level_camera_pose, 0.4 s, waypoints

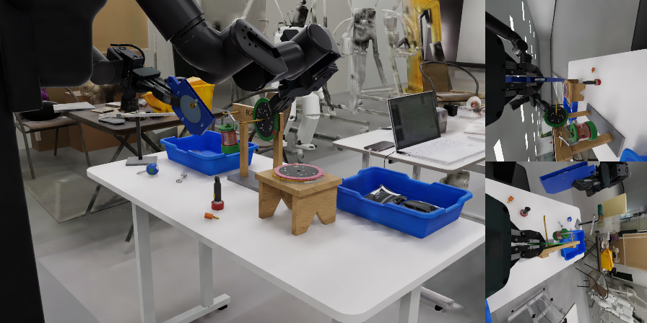R 87 268 1363, -39 64 66, 86 0 51, 4. L -182 238 1351, 76 35 -56, 60 -4 80, 12. Camera 540, 0 30 96, 100 1 0
R522567591461564566586500551004 L455559588576535444560496580012

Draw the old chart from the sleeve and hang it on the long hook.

R522567591461564566586500551017 L455559588576535444560496580000
